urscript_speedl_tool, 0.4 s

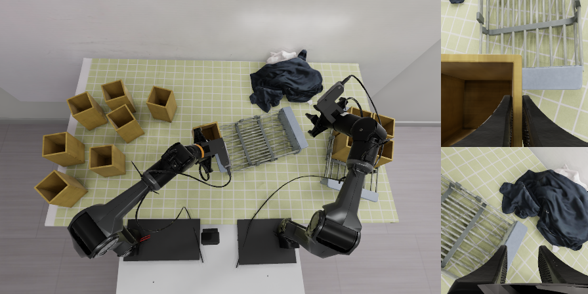R 332 680 379, -25 73 64, 66 -35 66, 30. L 1 767 281, 36 83 43, 28 34 -90, 6. Camera 982, 4 94 35, 100 -4 0

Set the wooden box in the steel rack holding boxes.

speedl(in_tool([0.071, -0.123, -0.009, 0.15, 0.15, -0.34]), a=5) # right
rq_move(179) # right
speedl(in_tool([0.070, 0.033, 0.035, -0.10, 0.09, 0.43]), a=5) # left
rq_move(255) # left
